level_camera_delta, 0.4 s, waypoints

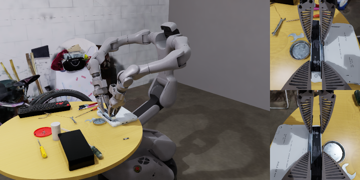R -203 742 1626, 29 87 -40, -82 0 -58, 32. L -152 742 1555, -28 88 38, 81 0 58, 31. Base. Camera 816, 0 34 94, 100 0 0

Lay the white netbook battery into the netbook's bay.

R503510497500500500490 L505509498500500500495 B500500500
